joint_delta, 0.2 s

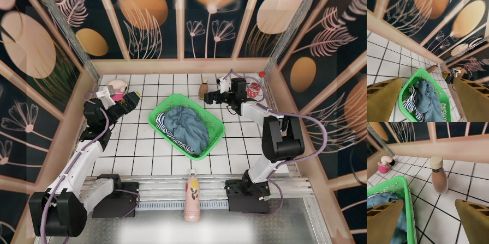R joints 10 99 60 4 -26 0, 459 -168 154, 67 53 -52, 48 -84 -25, 92. L joints -1 59 36 11 28 -42, 345 215 272, 85 -49 -18, -22 -65 72, 92. Camera -111 -2 849, 50 -1 -87, -2 -100 0

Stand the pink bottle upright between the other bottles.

R609381555189641622501 L500500500500500500501
